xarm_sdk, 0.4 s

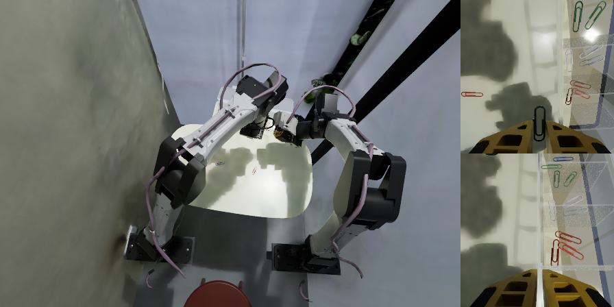R 397 -128 88, 23 71 -67, 97 -15 17, 2. L 376 -42 136, 18 -4 -98, 96 -23 18, 7. Camera 8 16 817, 38 2 -92, 7 -100 1
right.set_servo_cartesian([397.3, -127.5, 87.7, 165.3, -46.5, 91.8])
right.set_gripper_position(21)
left.set_servo_cartesian([375.9, -41.5, 136.0, 169.5, 0.0, 76.3])
left.set_gripper_position(65)

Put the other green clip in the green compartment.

right.set_servo_cartesian([366.7, -109.8, 93.7, 164.6, -45.5, 92.1])
right.set_gripper_position(0)
left.set_servo_cartesian([409.3, 5.0, 154.1, 164.1, 1.6, 79.4])
left.set_gripper_position(33)
